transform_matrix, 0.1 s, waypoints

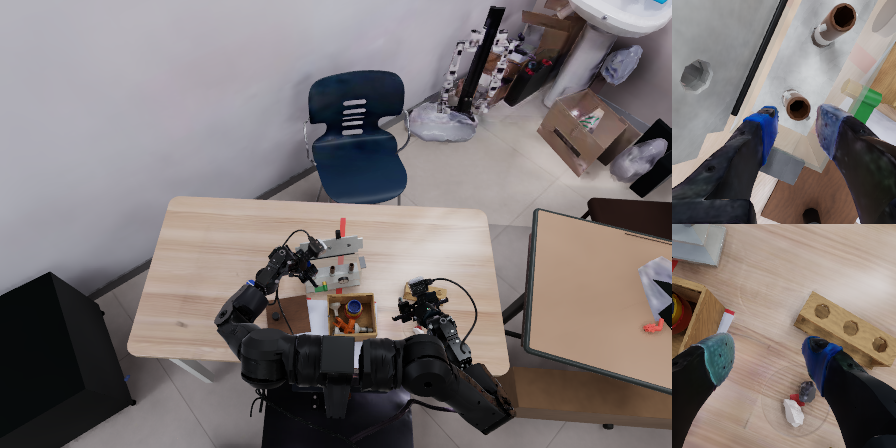R 257 -188 166, 66 28 -70, 39 -92 0, 44. L 353 107 118, 27 -35 -90, -78 -63 1, 24. Camera -176 15 1324, 50 2 -86, 4 -100 1
right matrix: 0.648 0.387 0.656 0.257 0.272 -0.922 0.276 -0.188 0.712 0.000 -0.702 0.166; gripper: 0.044
left matrix: 0.566 -0.780 0.267 0.353 -0.698 -0.626 -0.349 0.107 0.439 0.011 -0.898 0.118; gripper: 0.024

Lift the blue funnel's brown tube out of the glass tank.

right matrix: 0.649 0.389 0.653 0.258 0.273 -0.921 0.277 -0.188 0.710 -0.001 -0.705 0.167; gripper: 0.045
left matrix: 0.570 -0.782 0.252 0.353 -0.706 -0.623 -0.336 0.107 0.420 0.014 -0.908 0.106; gripper: 0.023
